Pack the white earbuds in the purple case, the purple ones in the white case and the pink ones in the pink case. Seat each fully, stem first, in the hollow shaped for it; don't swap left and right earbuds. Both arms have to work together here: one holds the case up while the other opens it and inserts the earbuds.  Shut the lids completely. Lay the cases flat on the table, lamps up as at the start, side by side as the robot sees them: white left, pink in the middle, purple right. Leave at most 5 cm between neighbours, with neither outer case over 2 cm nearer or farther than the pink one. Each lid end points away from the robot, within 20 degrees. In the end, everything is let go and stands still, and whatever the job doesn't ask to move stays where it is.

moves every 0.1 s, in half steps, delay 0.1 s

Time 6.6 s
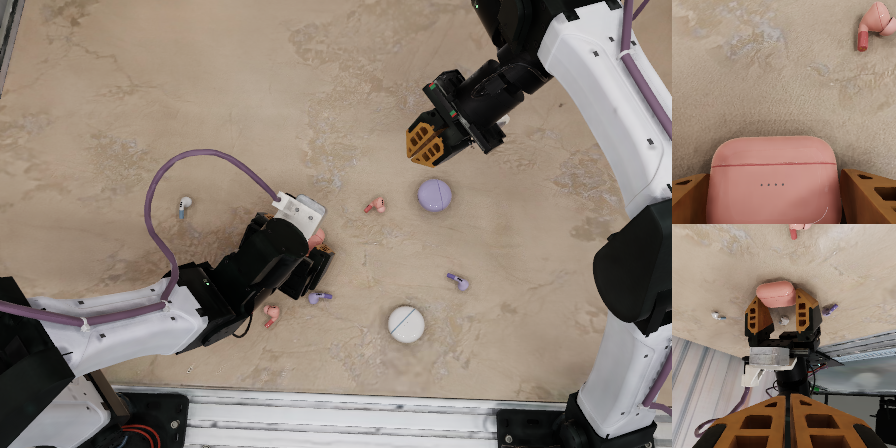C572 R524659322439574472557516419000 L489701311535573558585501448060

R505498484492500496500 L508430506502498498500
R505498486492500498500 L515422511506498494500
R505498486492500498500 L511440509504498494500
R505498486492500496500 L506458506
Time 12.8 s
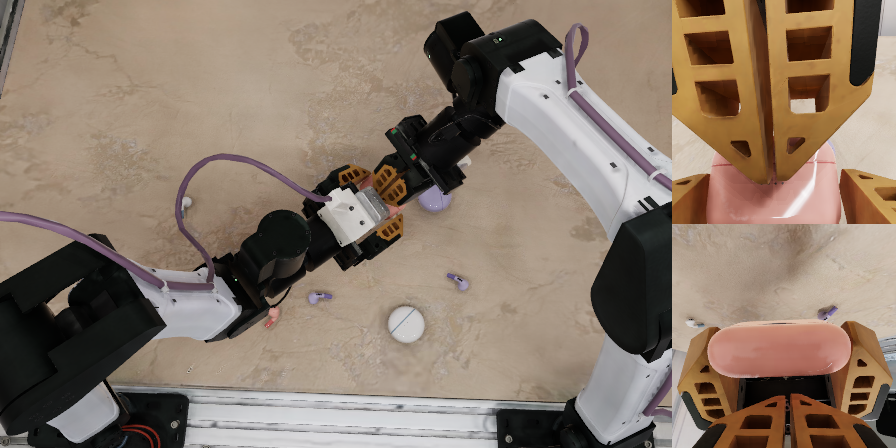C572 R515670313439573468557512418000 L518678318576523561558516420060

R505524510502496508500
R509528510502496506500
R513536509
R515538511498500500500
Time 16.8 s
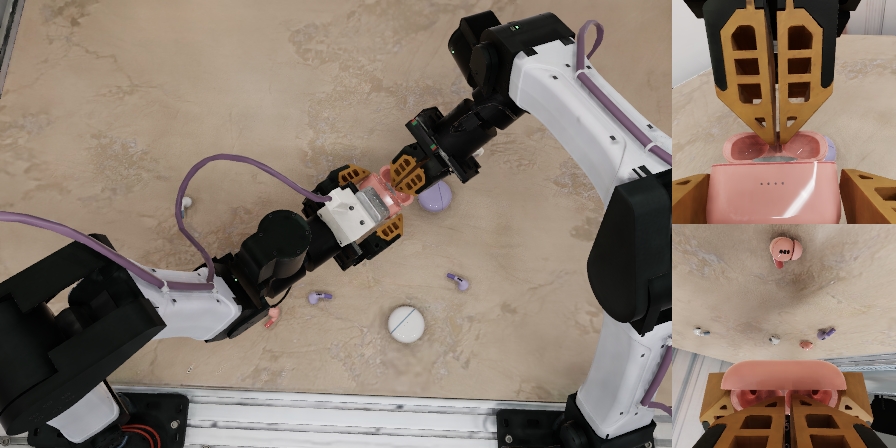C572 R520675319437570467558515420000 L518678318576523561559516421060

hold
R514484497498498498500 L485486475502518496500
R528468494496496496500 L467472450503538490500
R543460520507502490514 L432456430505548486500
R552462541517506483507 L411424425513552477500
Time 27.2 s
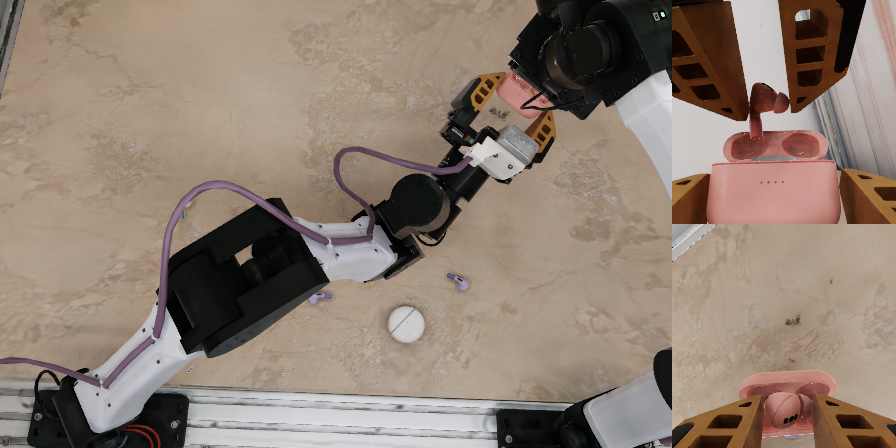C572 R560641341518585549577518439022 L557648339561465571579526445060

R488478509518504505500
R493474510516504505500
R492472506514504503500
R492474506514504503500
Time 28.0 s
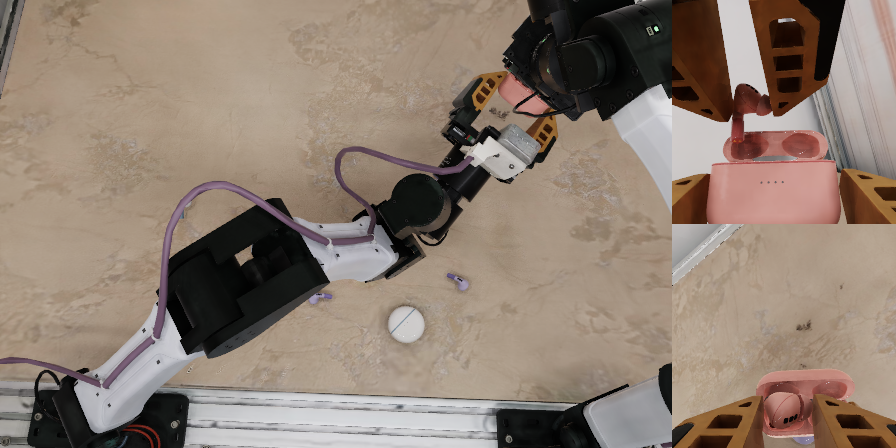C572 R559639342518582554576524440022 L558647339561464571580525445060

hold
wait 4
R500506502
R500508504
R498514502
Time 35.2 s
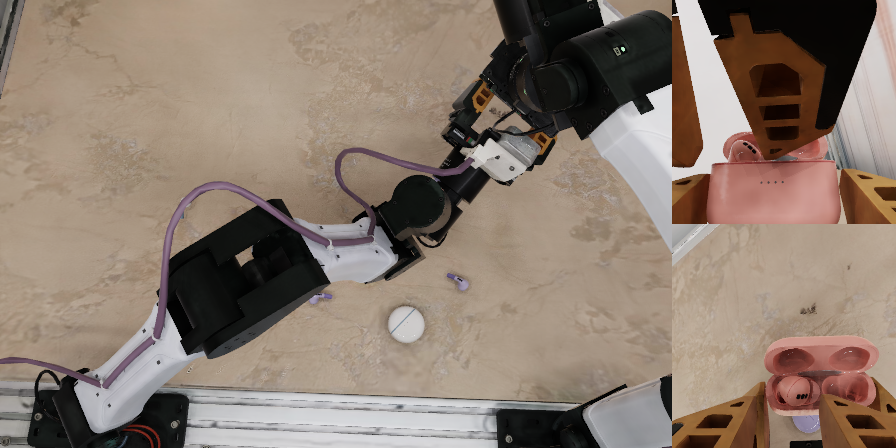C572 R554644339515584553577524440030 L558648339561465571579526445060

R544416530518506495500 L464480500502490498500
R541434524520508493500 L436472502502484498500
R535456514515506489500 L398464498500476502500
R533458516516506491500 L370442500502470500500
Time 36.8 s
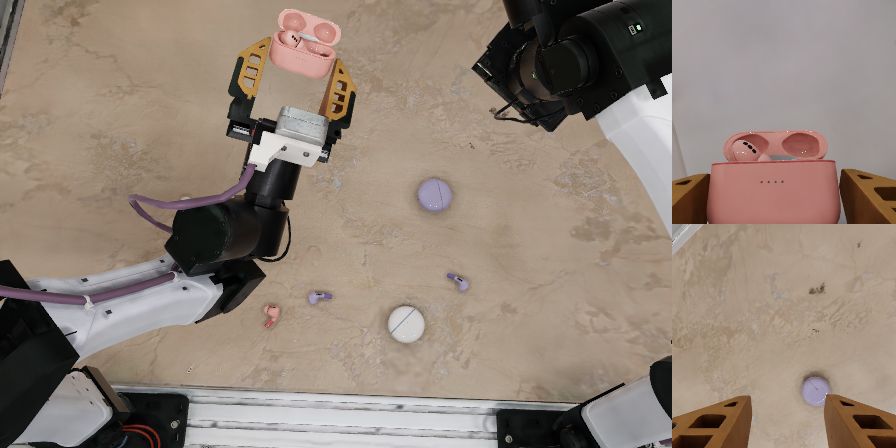C572 R550640337508587548576526440035 L493619333528456585595525482060

R363578390456496541506 L358518498485456513500
R363574388456500539500 L358526498483454513500
R361576386456502533500 L356534496483452513500
R361580386453504527500 L353540495483450513500
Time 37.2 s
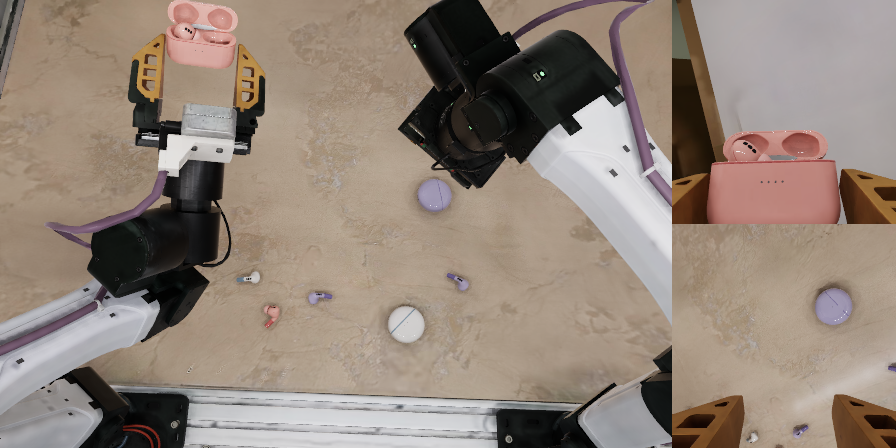C572 R528654320490596527576525440043 L467611330508452587597523503060

R361586386451504521500 L359552492481450513500
R363594384449506515500 L363560490479448511500
R367596380447506511500 L365568490479448509500
R369590377446508507500 L365570490479448509500
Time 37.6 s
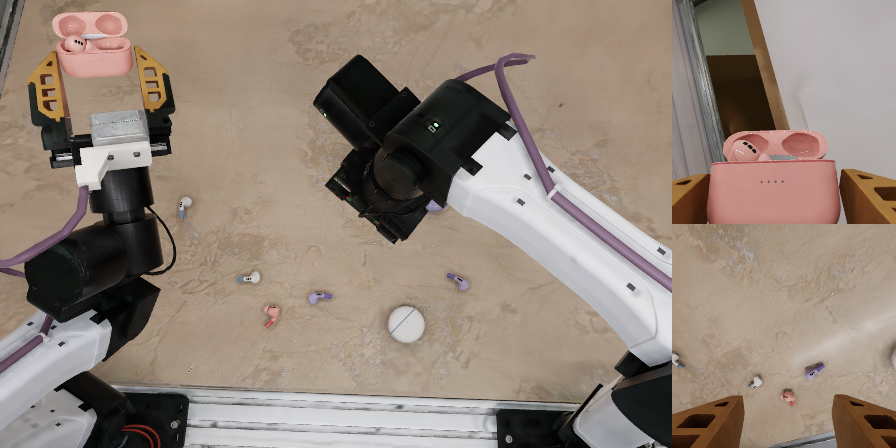C572 R507664306481598510576521438043 L445611327488451586594523526060

R371586377448508505500 L381568493478452507500
R369578379450508505500 L397560492480458505500
R374564393456506509500 L438550496482474505500
R380556403462504508500 L464544498482484503500
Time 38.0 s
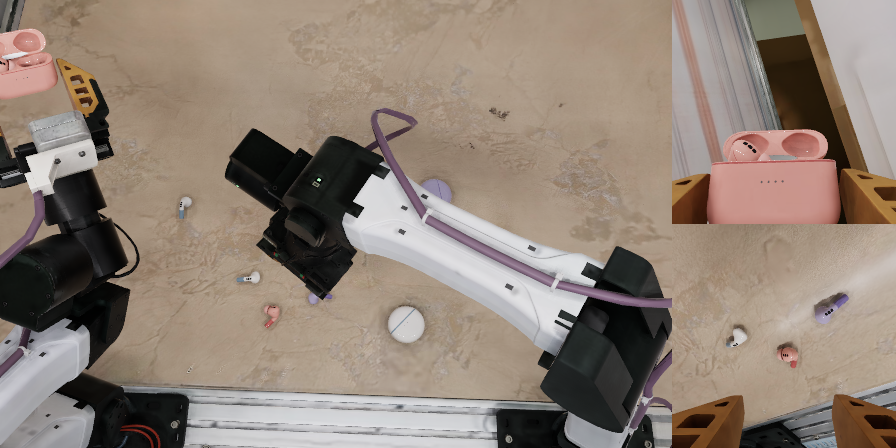C572 R489677292481598492577510437043 L428615325471453583586525544060

R422556428468504504500 L484538501484490503500
R457560448474504502500 L490538503484492503500
R492554464478506497500 L490542507482492503500
R506548472480506495500 L490542507482492503500
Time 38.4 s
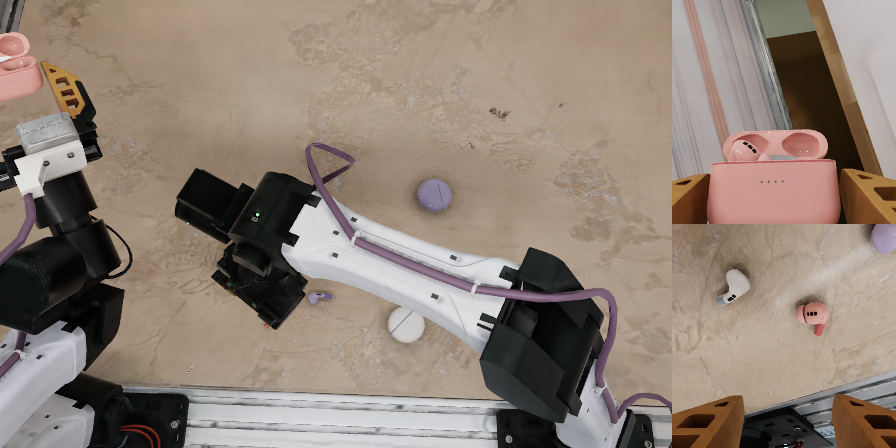C572 R474685283477595481578507437043 L424616324468453582584525548060

R512544471482506493500 L492536506484494503500
R510536469481506491500 L494526504488494501500
R510530471483506491500 L494516502492496500500
R510528471484506493500 L496506500
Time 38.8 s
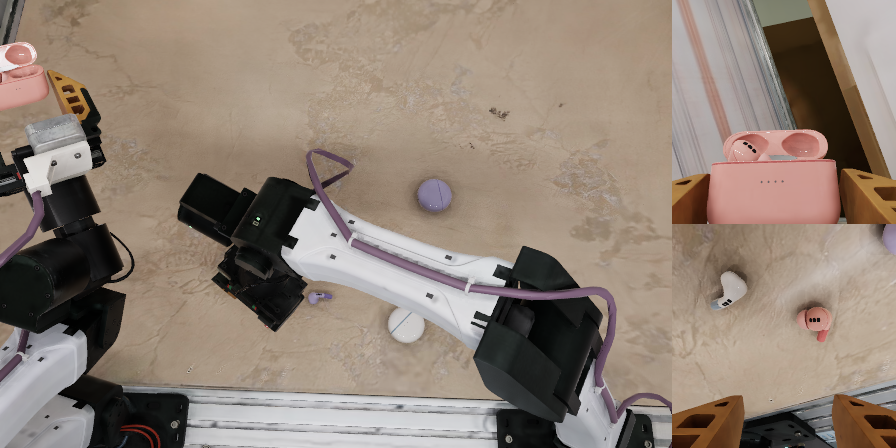C572 R474688282476595480577507437043 L424620325466457584583529548060

R510526471484504493500
R510526471483504491500
R508522473486504493500
R509516479488502493500
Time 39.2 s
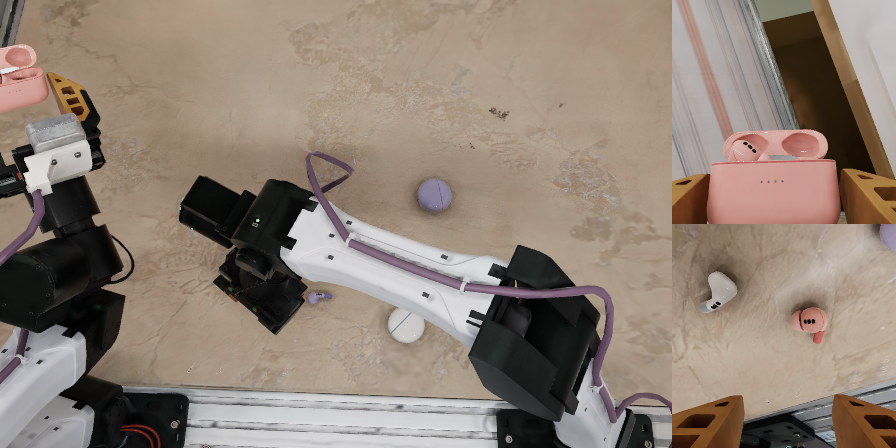C572 R474689282476595478577505436043 L423621325465459584582530549060

R509508487492502494500
R506502494
R506500494
R506498496
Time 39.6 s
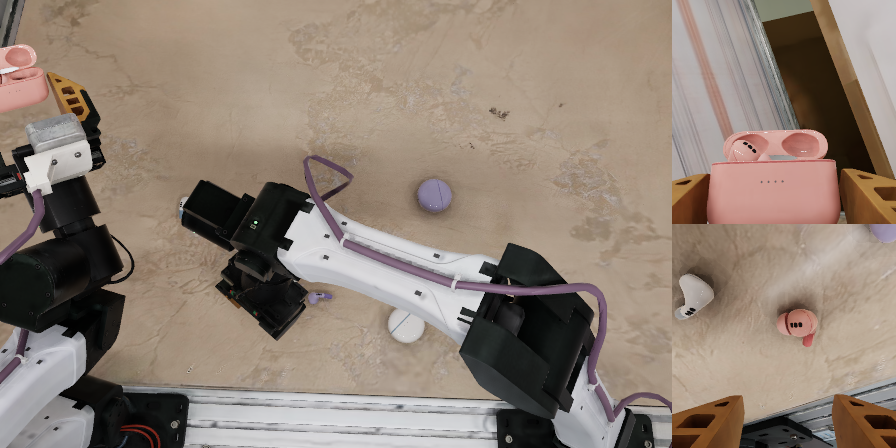C572 R475691280477594474576500435043 L423621325465459584582530549060

R506498498
R504498500
hold
hold
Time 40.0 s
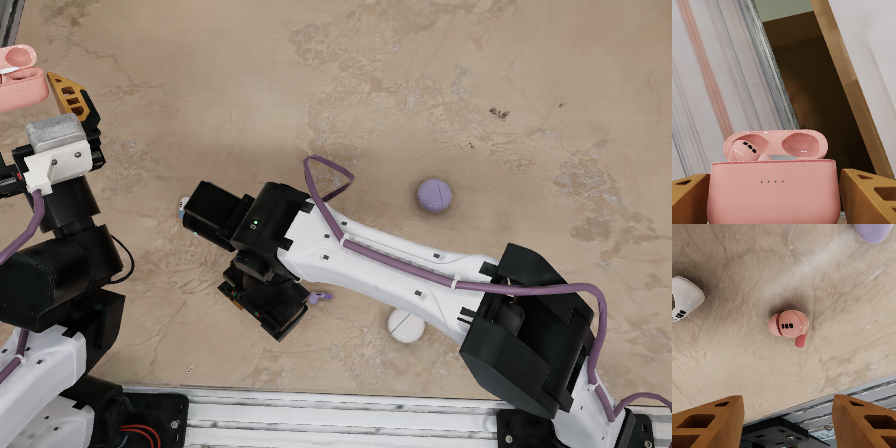C572 R476691279479594473576499434043 L423621325465459584582530549060

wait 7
R498498504
hold
R501512514504498504500
R503528524506498508500
R509542525506498508495
R516550529506500506495
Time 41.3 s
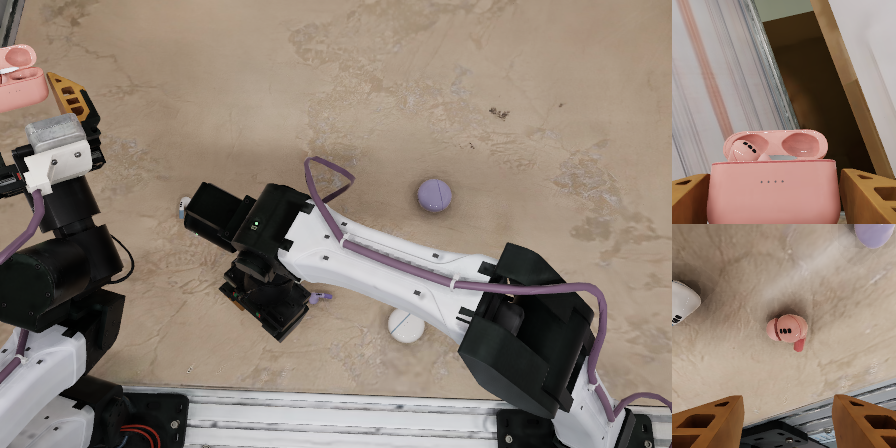C572 R477693279479594473576498435042 L423621325465459584582530549060

R508542528506500506495
R499536520506498508500
R495530514506496506500
R499530510504496504500
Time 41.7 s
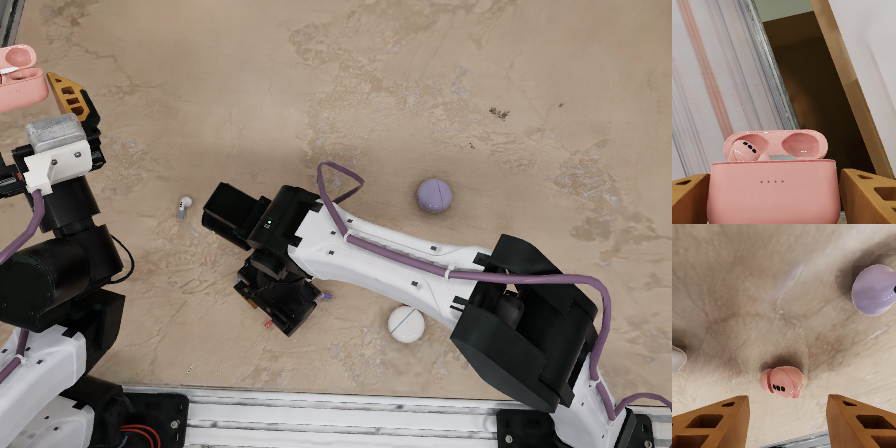C572 R479699281479594474575498434037 L423621325465459584582530549060

R499524510
R500520508
R502518508504498502495
R502516508502498502495
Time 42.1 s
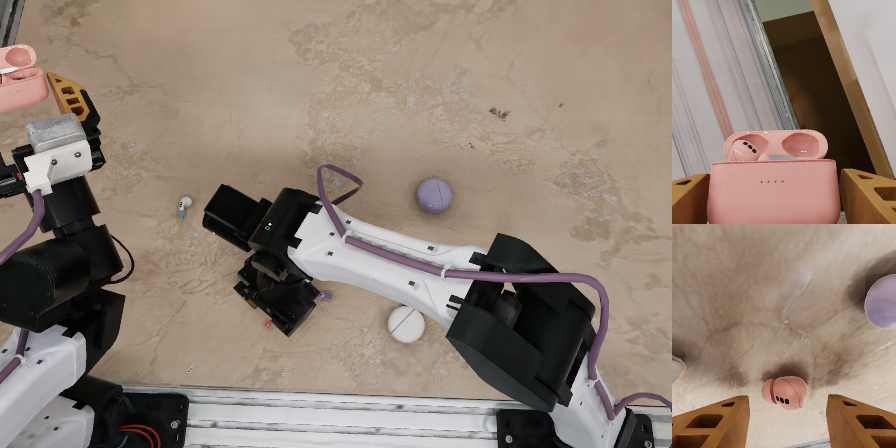C572 R478700281478594474575499434036 L423621325465459584582530549060

R502516508502498502494
R500514508502498502494
R502514508502498502494
R500510506502498500494
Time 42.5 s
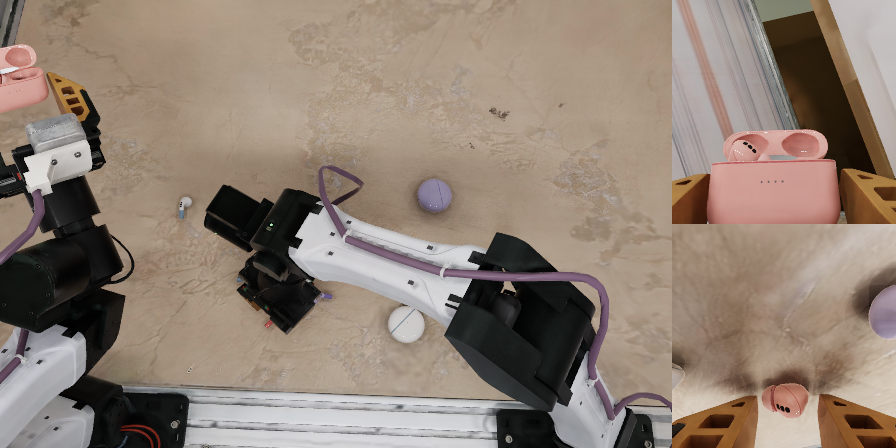C572 R478701282478594474576500434027 L423621325465459584582530549060

R502506502502500500494
R502502500500500500494
R504496498500500498494
R506490498500500498495
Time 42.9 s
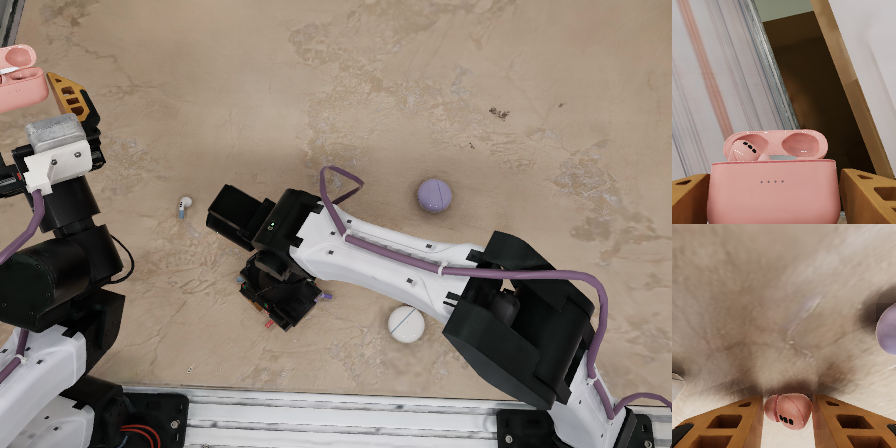C572 R479702282478594474576500435022 L423621325465459584582530549060

R508480496500500496495
R508468496498500496507
R508452496
R506438496
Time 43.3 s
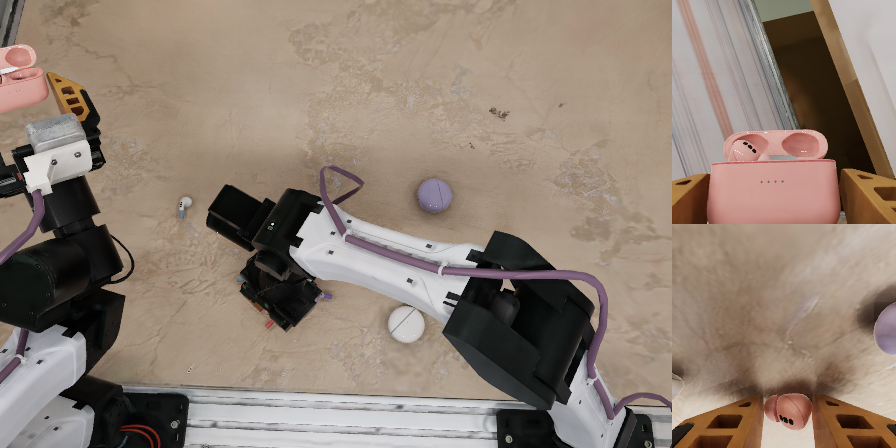C572 R479701282478594474576500435022 L423621325465459584582530549060

R498428500502500502500
R496424502
R498434500
R500440500
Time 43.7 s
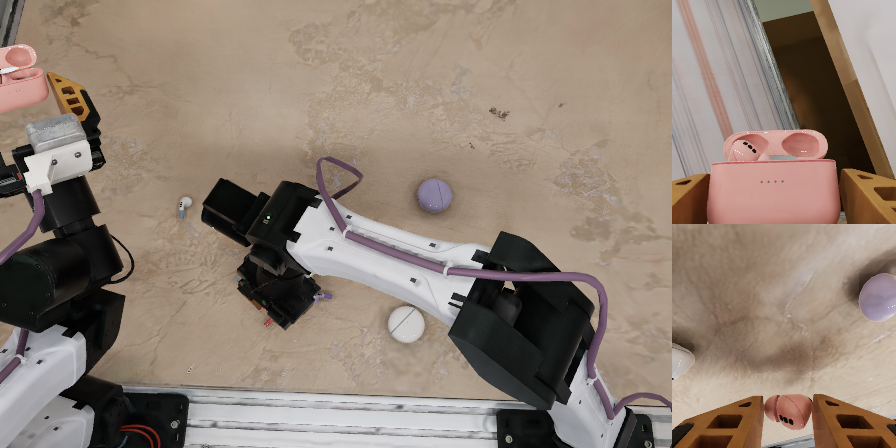C572 R479698282479594473576498435022 L423621325465459584582530549060

R502450498
R502452498
R500452500
R498452500504500506500
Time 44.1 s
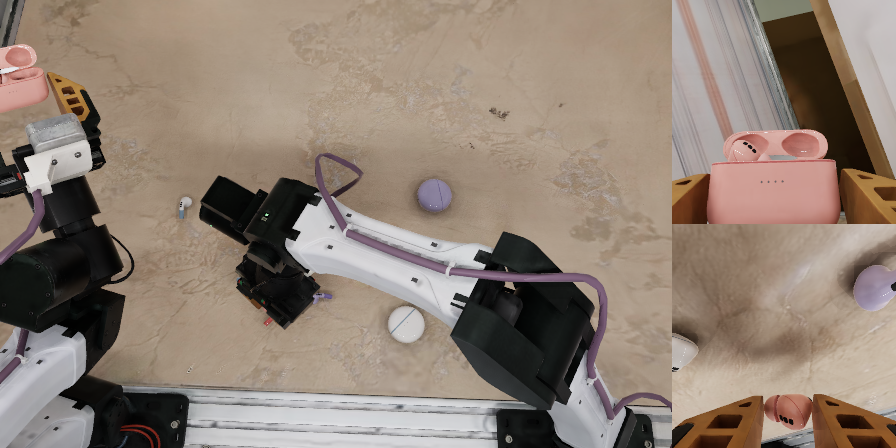C572 R479697282480594473576498435022 L423621325465459584582530548060

R498456500504500506500
R498466500504500506500
R498482500
hold
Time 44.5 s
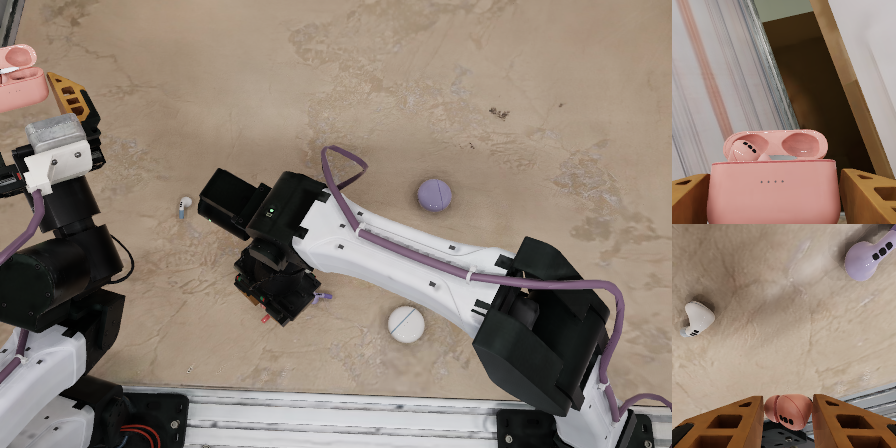C572 R479690282477594475576501435022 L423621325465459584582530549060

R500508500
R500508500
R500506500
R500506500
R498506500
R500506500
R500506500
R498506500
R498506500
R500506500
R500506500
R500506500
R500506500
R500506500
R500506500
R529492514508498498500 L530492504500506500500
R558480529516494497500 L559482509500512500500
R601456544524492497500 L601470516500524500500
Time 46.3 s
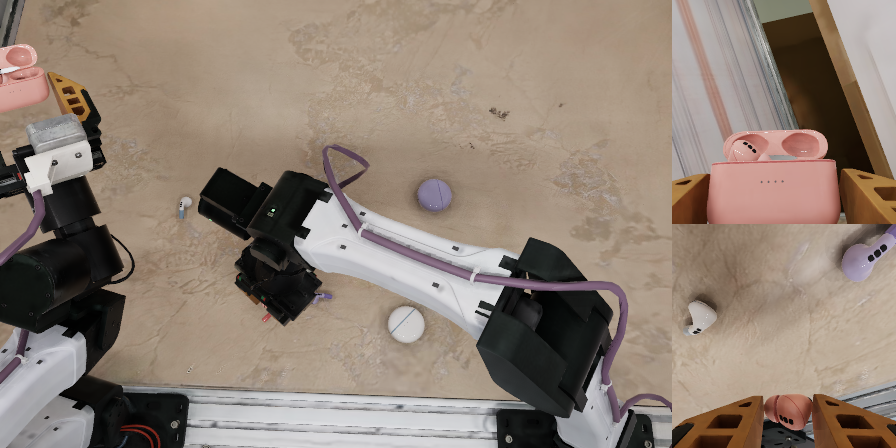C572 R480691283479595476576501435022 L425620325467458585583530547060

R628424559532492500500 L619464519498528500500
R642400566538492504500 L627464521498528500500
R650400561538490502500 L628468523496528502500
R657412553536490496500 L630474524496528502500
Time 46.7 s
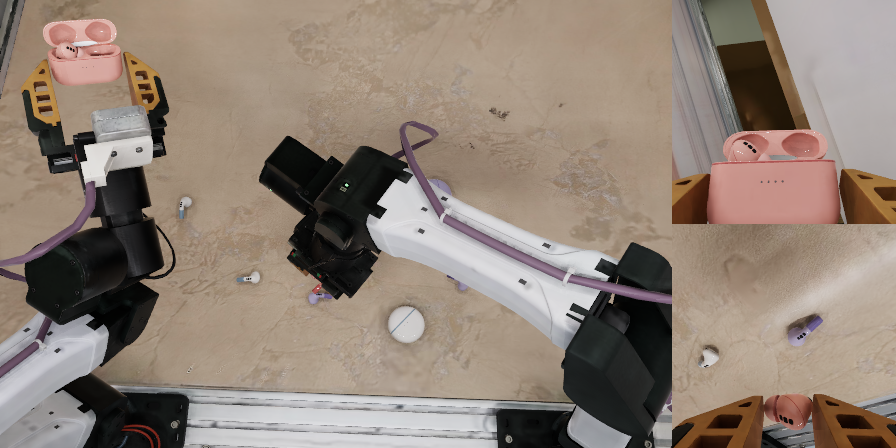C572 R498681292478597490576511436022 L447613327486456589591529529060

R659422551534488492500 L632478522496528502500
R657424551533488490500 L638486522496530502500
R653420553535488488500 L642496522496532502500
R648414558537490484500 L644508522496536502500
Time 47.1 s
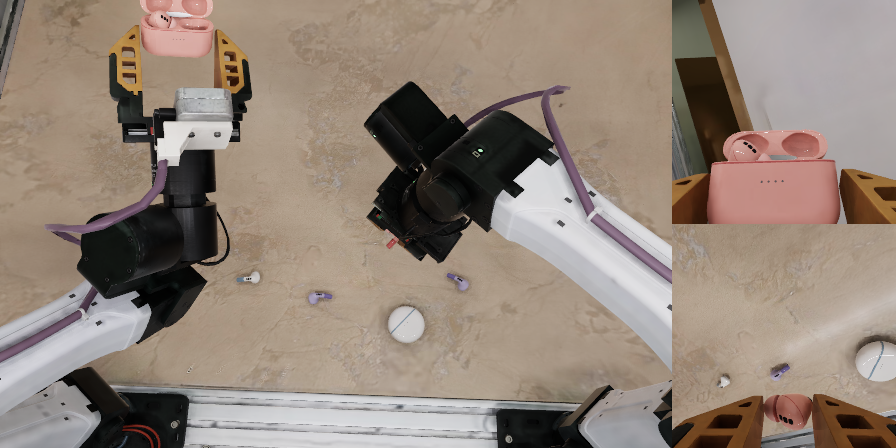C572 R521668303478597508576522439022 L469607330501455589595529513060

R642410560537492480500 L649516519498540500500
R628396571541494476500 L651528517498542500500
R619380583545496473500 L651536515500542498500
R599366590548498467500 L647546511500542498500
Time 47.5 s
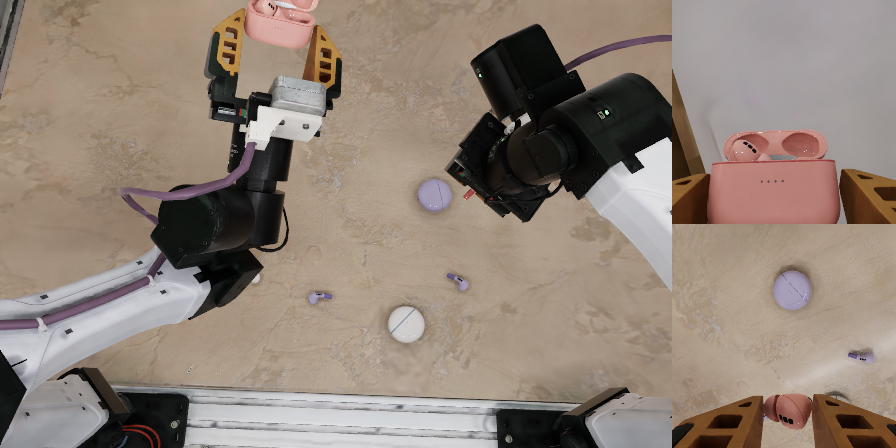C572 R542655315486596525577526442022 L491610334519456588595531495060

R588362595548500463500 L645552510500542496500
R566372598544502461500 L643560508500542496500
R558386601538506462500 L641566508498542496500
R547408585532506468500 L639574506498540498500
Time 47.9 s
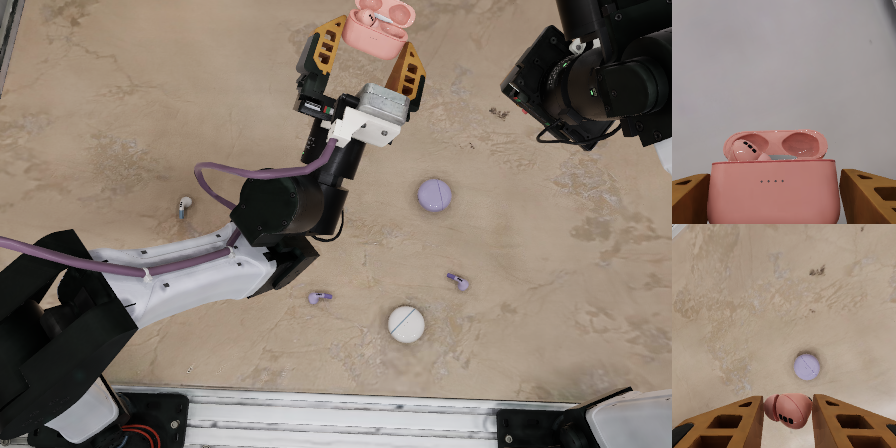C572 R553633331499587549580530448022 L513619338536457583592531477060

R540420570527506474500 L636578504498540498500
R532450536517504481500 L634580504498540498500
R525470519511504485500 L632582504496538498500
R520488505505502490500 L614570503496532498500
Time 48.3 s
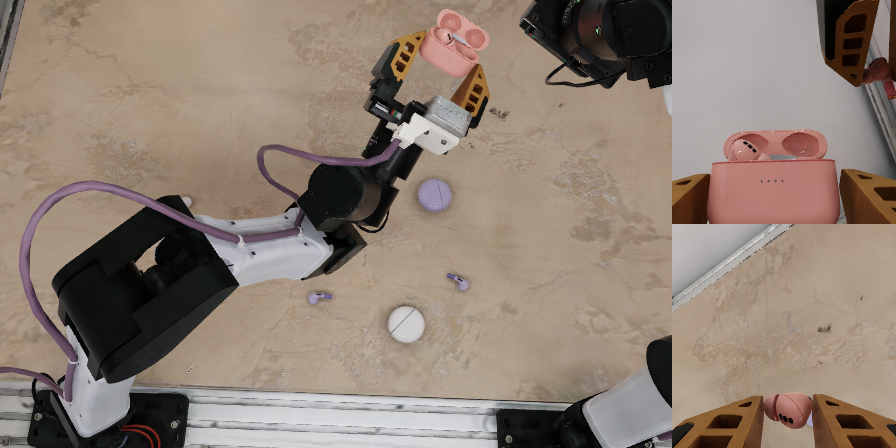C572 R557623341508580559582528450022 L534631341550458576586532460060

R516490505504502494500 L596562500496526498500
R512490505506502496500 L564544496496518498500
R512488505506502496500 L538534494496512500500
R509484514510504497500 L522528493494508500500
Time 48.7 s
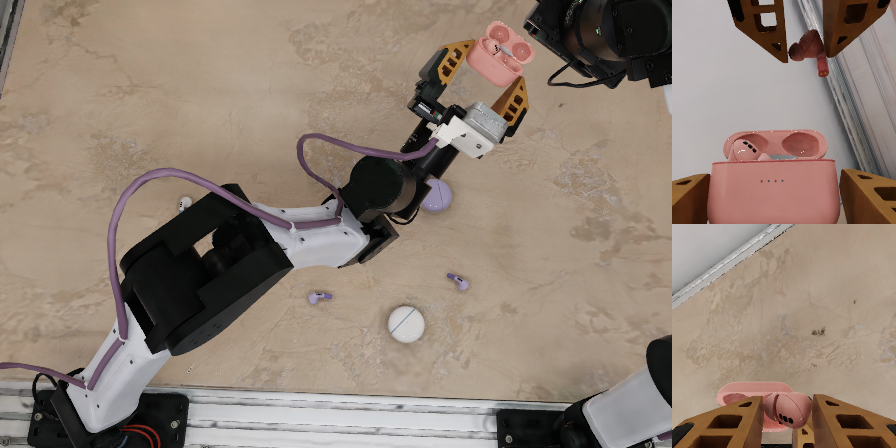C572 R558623341510580559582526450022 L546637342558457569582531451060

R503478520512504501500 L516526495494504500500
R491502515512502503500 L516526495494504500500
R481524511510502503500 L516526495494504502500
R474546504506500502500 L514524497
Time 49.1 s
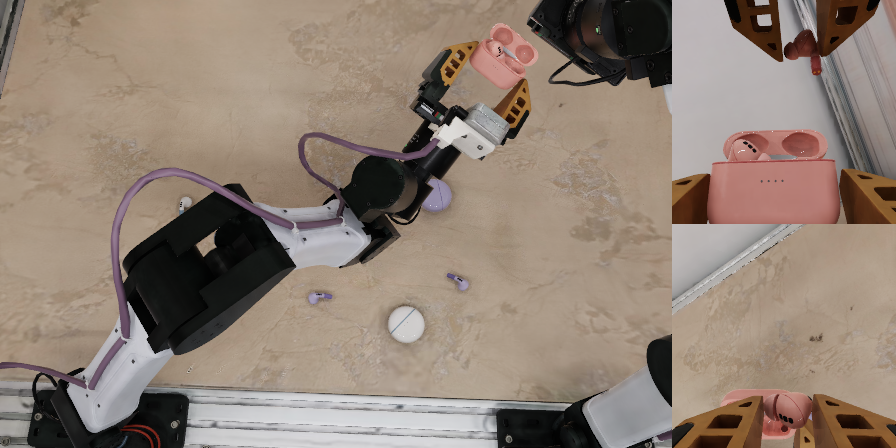C572 R559624342513580559582525449022 L547637342559457569581530450060

R472540496508500504500 L510518497
R470516496512500507500 L504512502
R472500496515502509500 L502506502
R480484501517502509500 L500504502
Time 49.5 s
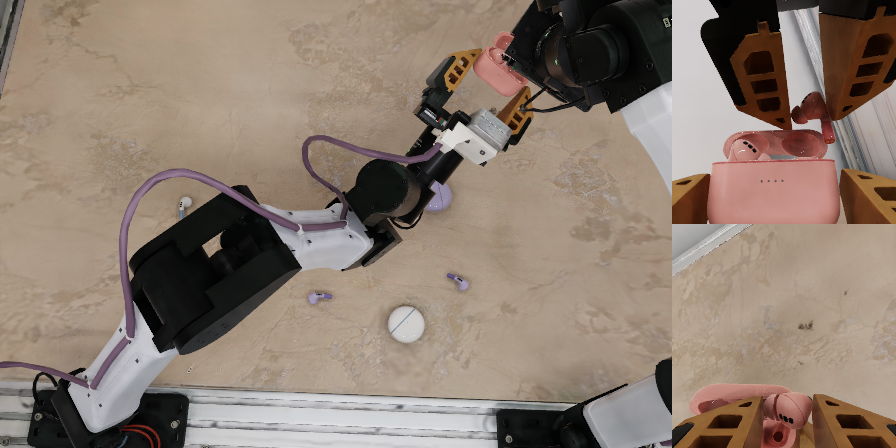C572 R557635341515582555584519449022 L548639341560458568580530448060

R484480501515502509500 L502504502
R486480501513502509500 L500504502
R488480499513502509500
R488480499513502509500
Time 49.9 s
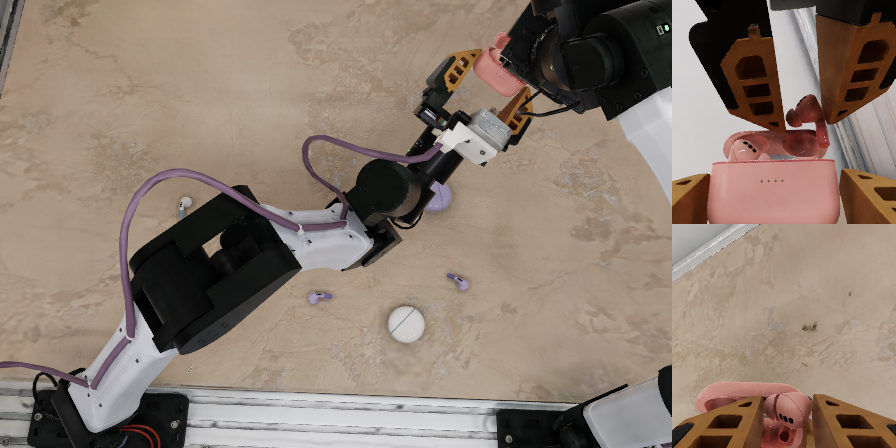C572 R556636341514581556584520449022 L549640341560459569580530448060

R488480497510502507500
R488480499510502507500
R492488500506502506500
R496496500
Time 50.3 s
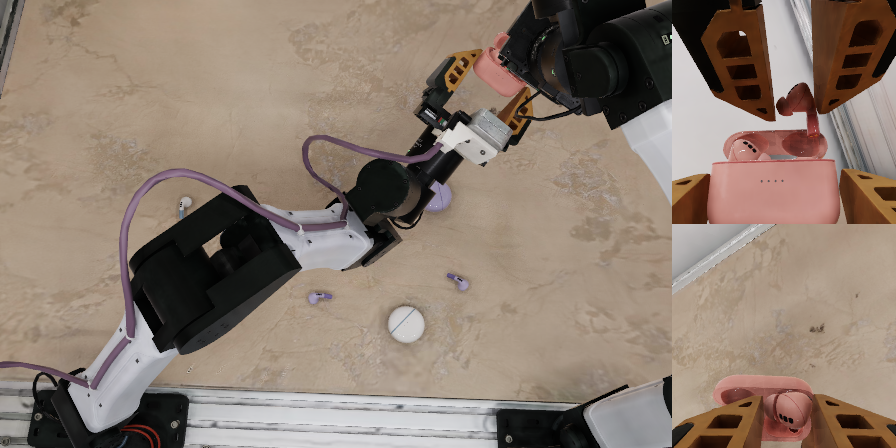C572 R555633341512579560583525449022 L549640341560459569580530448060

R500502500
R500504500
hold
hold
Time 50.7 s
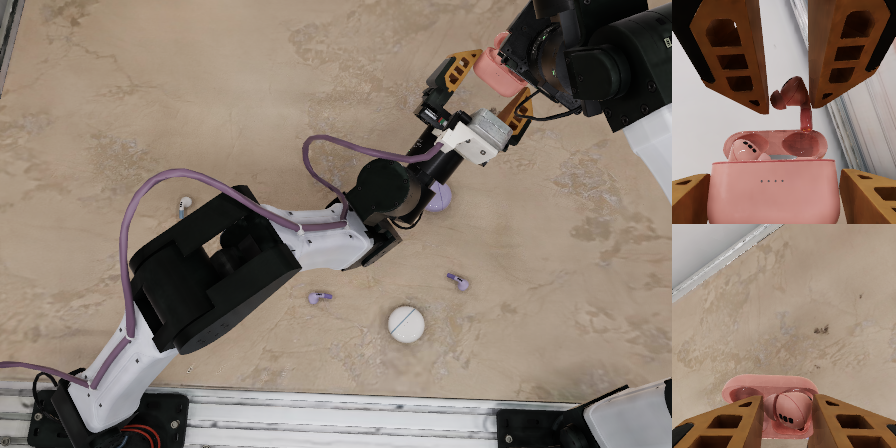C572 R555633341512579561582527449022 L549640341560459569580530448060

R498506498
R496508496
R496512494
R494510496
R494510496
R494508496
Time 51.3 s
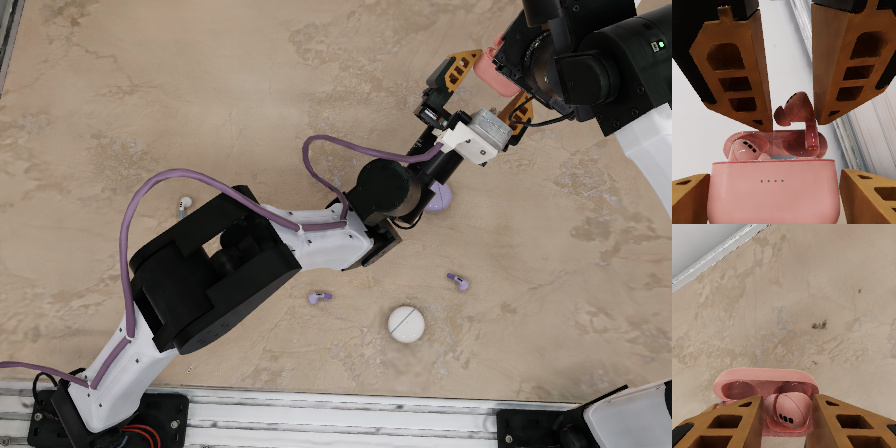C572 R554635340512580559582525449022 L549640341560459569580530448060

R498504496
hold
R500492502
R500494502
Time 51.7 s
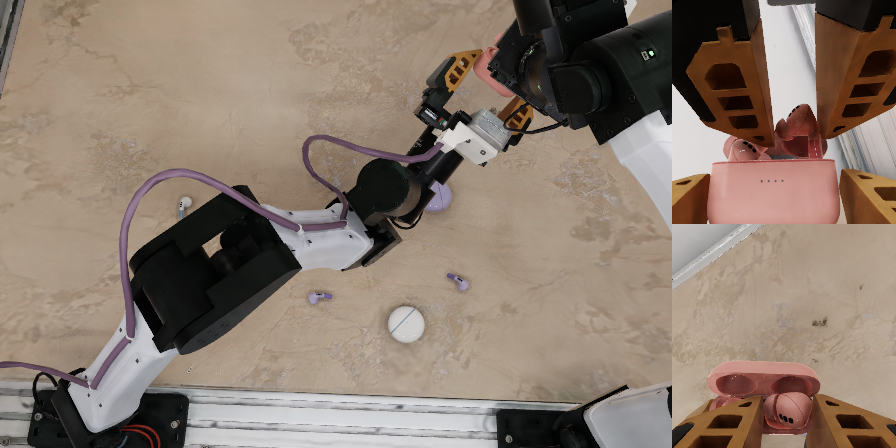C572 R553637340512580559582526449022 L549640341560459569580530448060

R500494500
R500494500
R500496500
hold
hold
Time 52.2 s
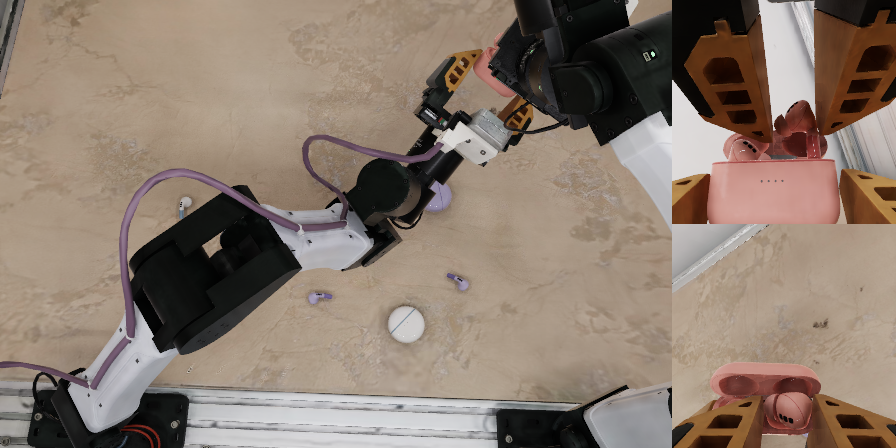C572 R553636340512579560582526449022 L549640341560459569580530448060

hold
R498500500
R496502502
R496506500
R496510500
R498514496
R498516496
R498514496
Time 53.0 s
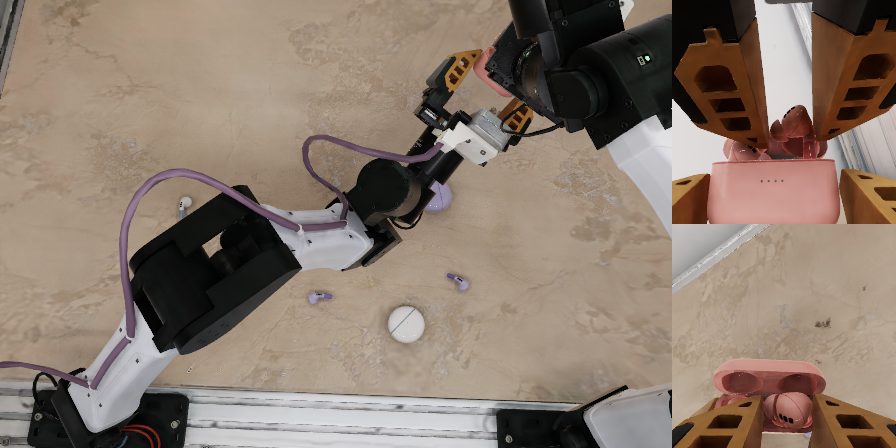C572 R553637340512579560582526449022 L549640341560459569580530448060

R496512496
R496514496
R496518494
R496516494
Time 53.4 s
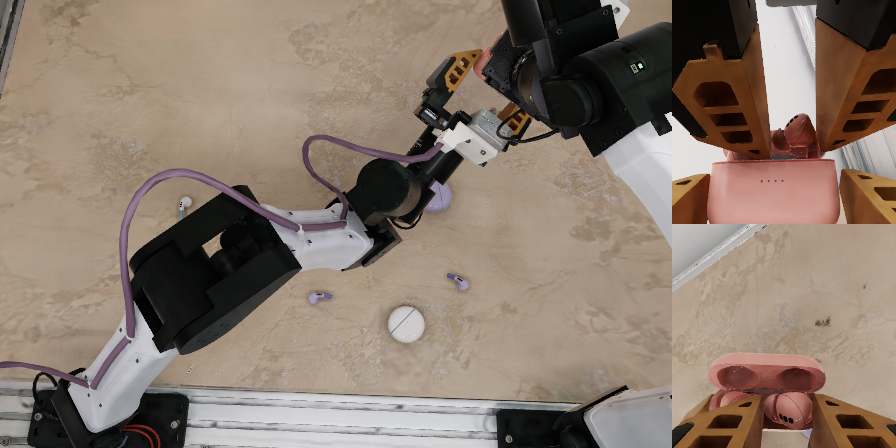C572 R552638339512578561582527449022 L549640341560459569580530448060

R496514496
R496514496
R496514496
R496514496
R496514496
R496512496
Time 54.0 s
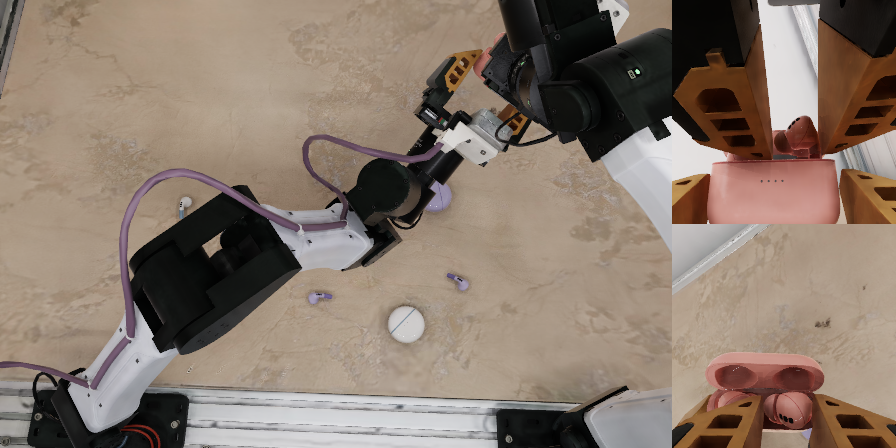C572 R552638339513578562582527449022 L549640341560459569580530448060

R496512496
R496510496
R496510496
R496508496 L500496500
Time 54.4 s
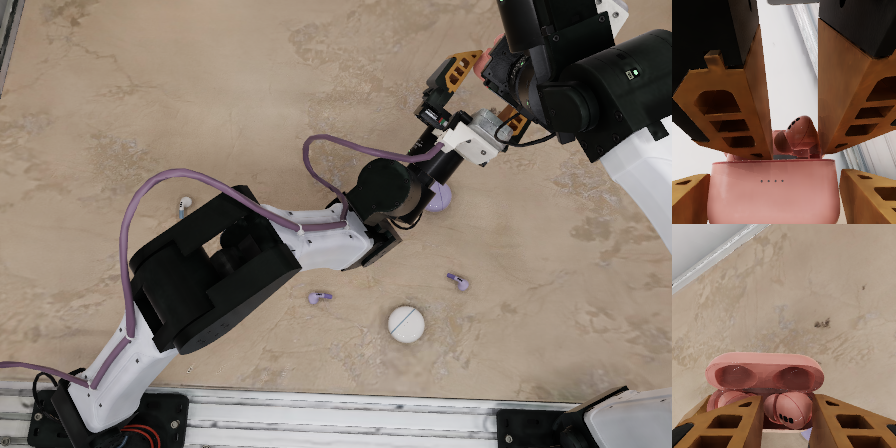C572 R552639339513578562581527449022 L549641341560460569580531448060

R496508496 L500496500
R496508496 L500496500
R496508496 L500496500
R496508496 L500496500
R496508496 L498496500
R498508496 L498496500
R498508496 L500496500
R498508496 L500496498
R500500500500500500500 L500494498
L498494500
L498494500
L498494500
R500500500500500500514 L500494498
R500500500500500500507 L500494498
L500494498
L504494494
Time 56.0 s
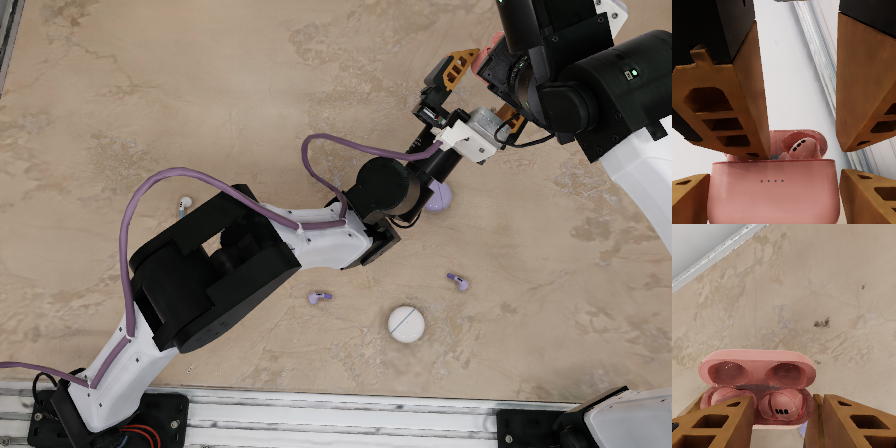C572 R552639339513578561581527449033 L548641342560460570580530448060

L502494496
L502494496
L502494496
R502502498498500498500 L502494496
R504504494 L502494496
R508494494496500498500 L502494496
R512484493 L502496496
R513474489492498500500 L506494494502504498500
R513466485490496503500 L506494492502506498500
